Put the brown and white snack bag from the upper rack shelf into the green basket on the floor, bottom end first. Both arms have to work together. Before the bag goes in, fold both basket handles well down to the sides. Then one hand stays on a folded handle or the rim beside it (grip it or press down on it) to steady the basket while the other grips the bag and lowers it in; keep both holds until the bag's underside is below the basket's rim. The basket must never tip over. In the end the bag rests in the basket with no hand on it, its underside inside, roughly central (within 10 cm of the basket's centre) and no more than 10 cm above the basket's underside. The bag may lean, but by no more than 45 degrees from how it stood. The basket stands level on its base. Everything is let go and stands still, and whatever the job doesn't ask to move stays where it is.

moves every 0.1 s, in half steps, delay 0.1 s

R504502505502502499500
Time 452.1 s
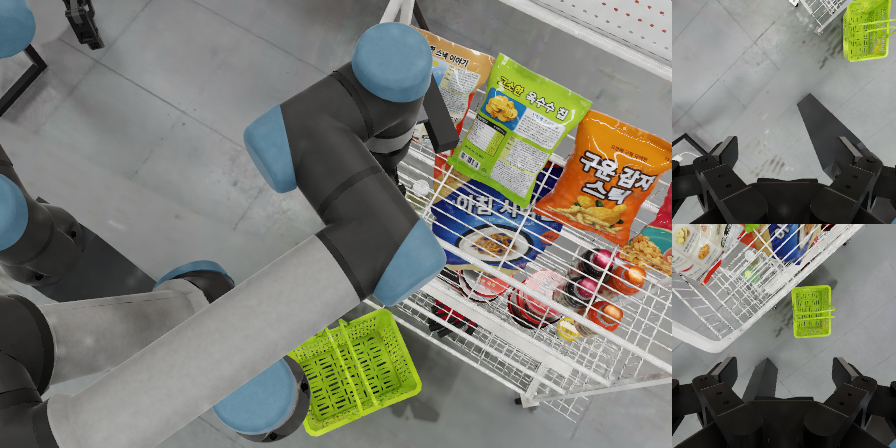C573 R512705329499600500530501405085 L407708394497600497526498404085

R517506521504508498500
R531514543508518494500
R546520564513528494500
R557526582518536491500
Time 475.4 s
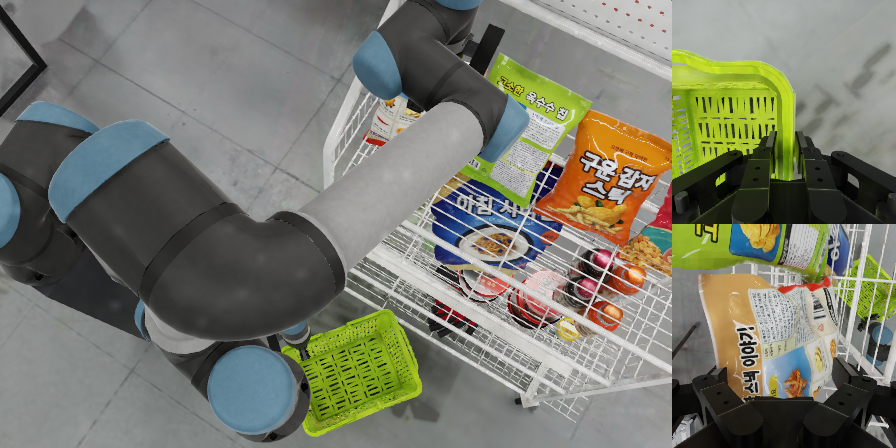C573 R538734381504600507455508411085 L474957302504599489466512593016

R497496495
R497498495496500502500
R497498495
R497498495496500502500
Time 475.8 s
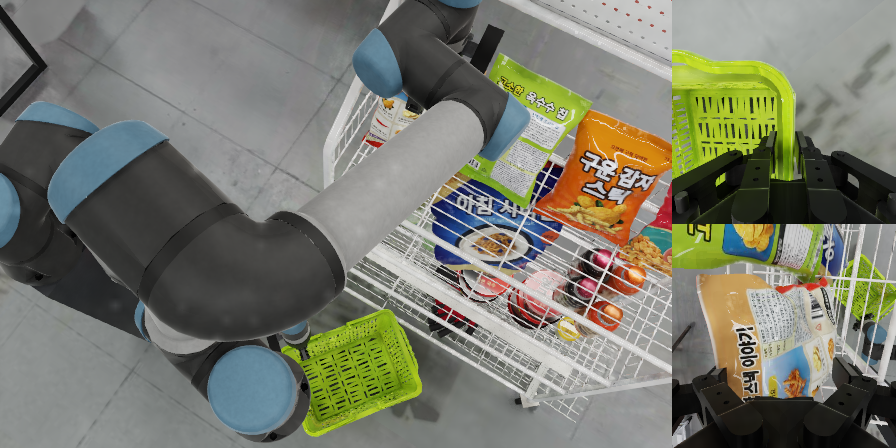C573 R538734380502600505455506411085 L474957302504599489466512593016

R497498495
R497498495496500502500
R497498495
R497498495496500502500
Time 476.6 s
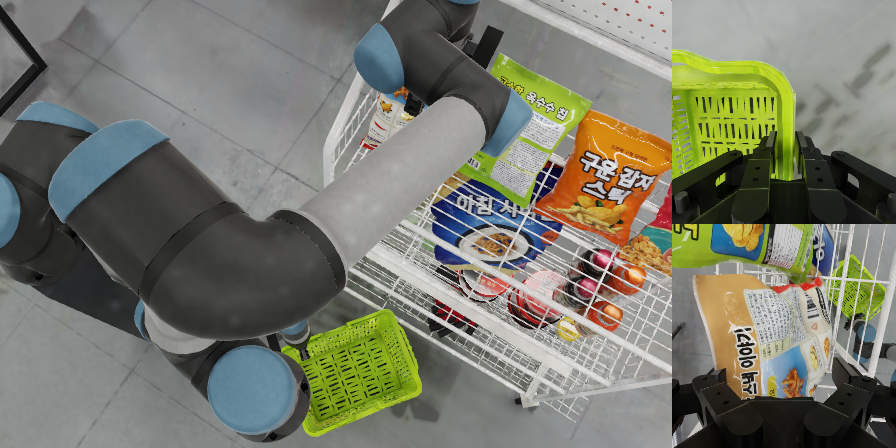C573 R537734379500600501455501411085 L474957302504599489466512593016

R498498496
hold
hold
hold
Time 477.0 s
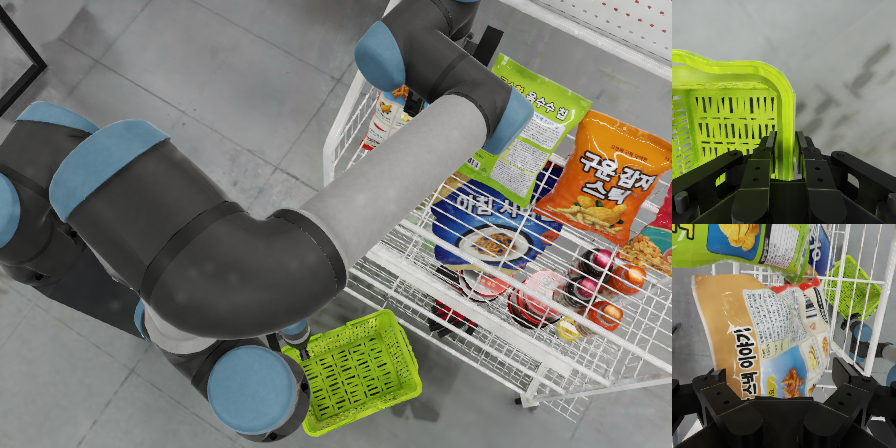C573 R536734378500600500455500411085 L474957302504599489466512593016

R500498500500500500460
R500498500500500500460
R500498500500500500460
R500500500500500500460
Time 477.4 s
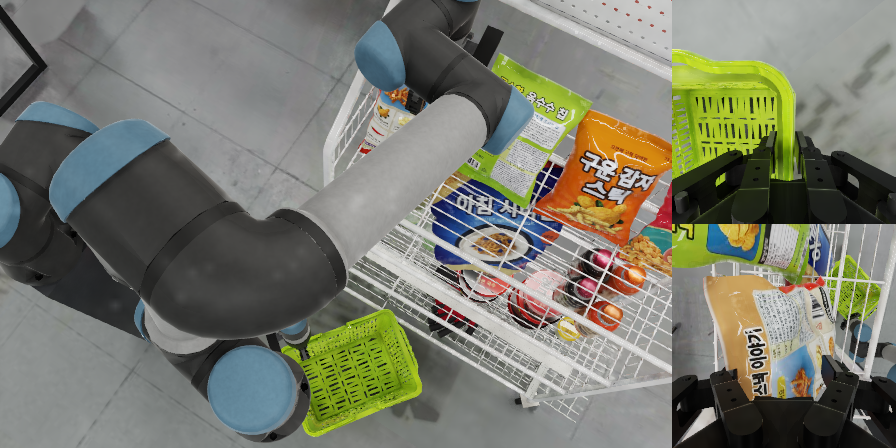C573 R536734378500600500455500411050 L474957302504599489466512593016

R500500500500500500460
R500500500500500500460
R500500500500500500460
R500500500500500500460
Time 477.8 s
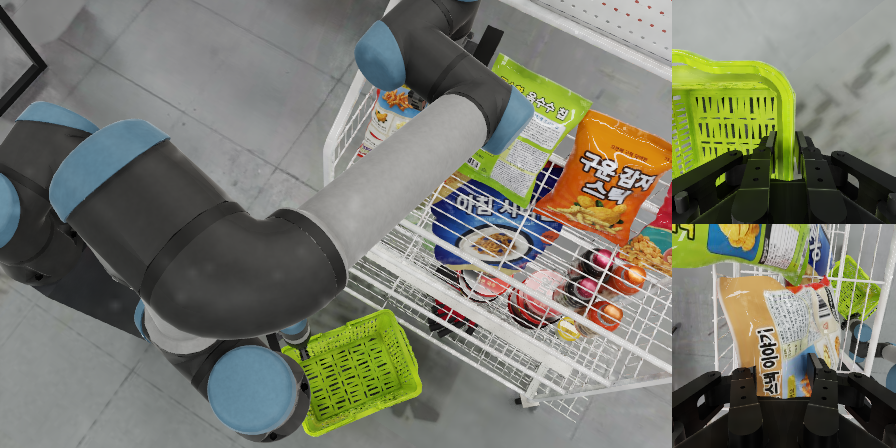C573 R536734378500600500455500411040 L474957302504599489466512593016

R500500500500500500460
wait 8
R493476481
R476424436500504500490
R457382396
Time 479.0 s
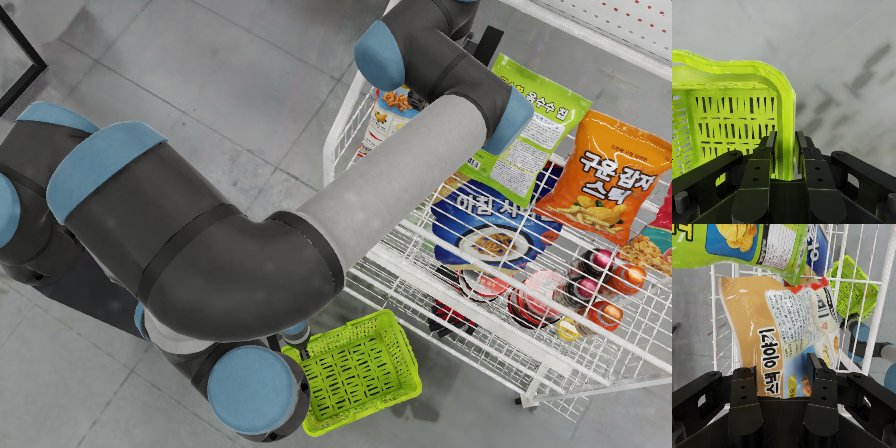C573 R535731376500600500455499411039 L474957302504599489466512593016

R455394402502506499490
R474446446
R492486484
hold
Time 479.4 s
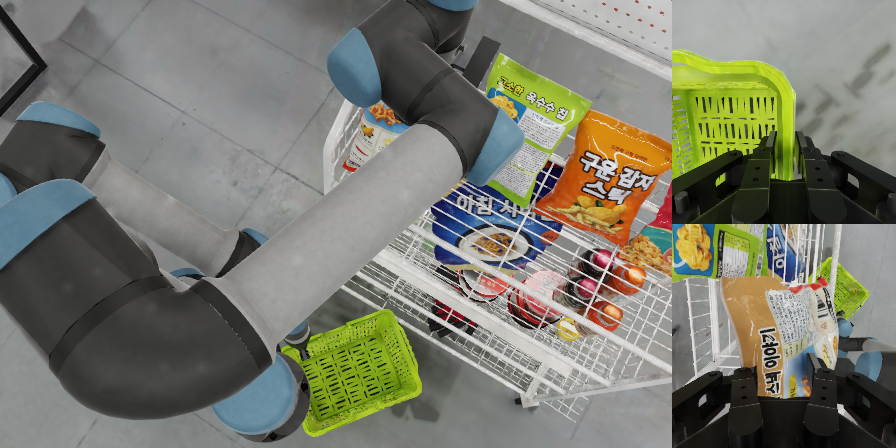C573 R529716362500600500452500412038 L474957302504599489466512593016

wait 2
R507498488498504501490
R526494457498514501490
R552490413496528502490
R569484370495540503490
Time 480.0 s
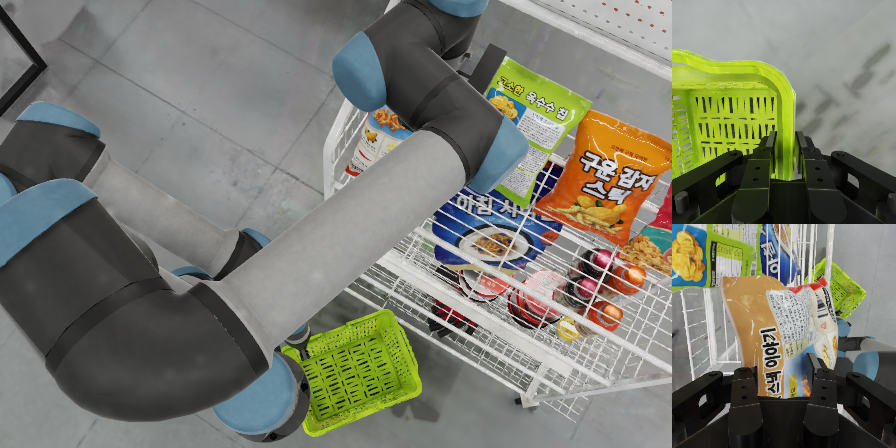C573 R534715355499600499445499416038 L474957302504599489466512593016

R570484336493550503490
R560484314493556503490
R544488309494560505490
R523490316492560506490
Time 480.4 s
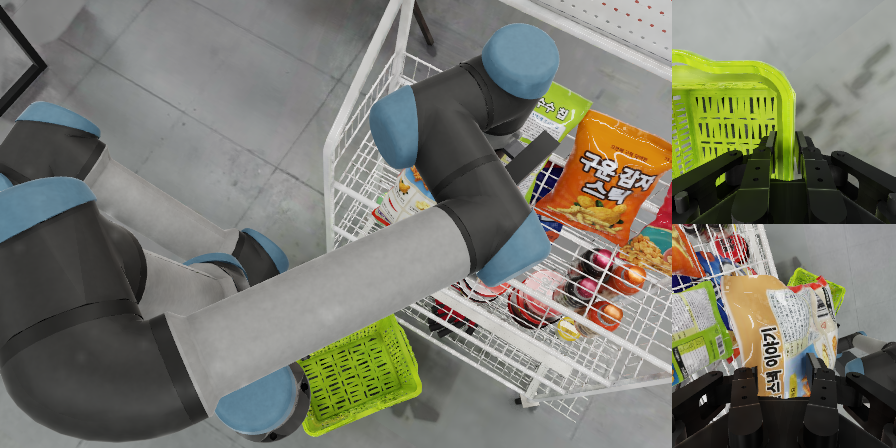C573 R544713327496600496424494436038 L474957302504599489466512593016

R505494334494556507490
R491496360494548505490
R488498395497538504490
R488498437497524504490
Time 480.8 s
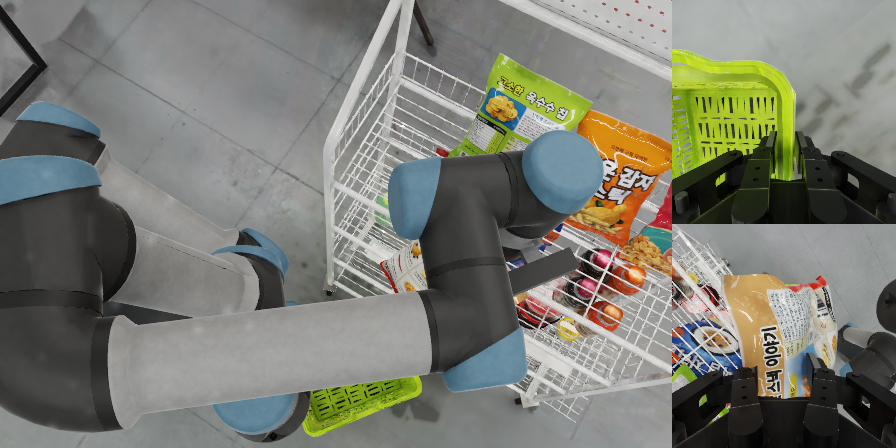C573 R545711296490599495406489468038 L474957302504599489466512593016

R493500472499510503490
R497500495
hold
hold
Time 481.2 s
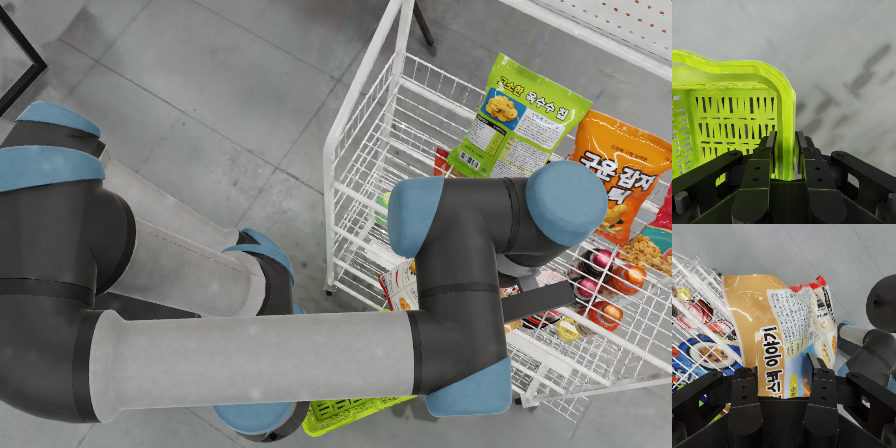C573 R544711292489599495405488472038 L474957302504599489466512593016

hold
R505506497500502500490
R521524492500506500490
R541554485500512500490
R560584476499518503490
R569612467497524504490
R571634458498528505490
